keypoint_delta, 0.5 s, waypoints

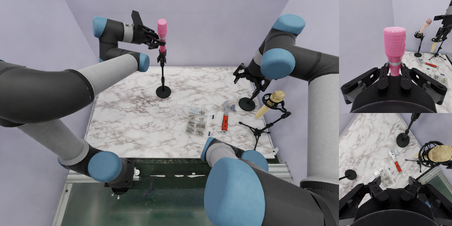R 351 530 435, 0 100 1, 74 0 -67, 85. L -42 459 677, 84 43 34, 32 13 -94, 32. Camera 851, 0 87 49, 100 0 0

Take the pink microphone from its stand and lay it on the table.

R500500500 L504381485476517533494527472
